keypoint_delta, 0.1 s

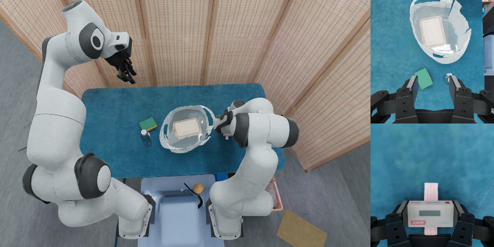R 302 1180 601, 0 100 0, 100 0 -8, 52. L -219 651 602, 34 94 3, 7 0 -100, 40. Camera 1198, 1 87 49, 100 -2 0

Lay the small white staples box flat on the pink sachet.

R500500500480500502520500498 L500500500500500495499500504
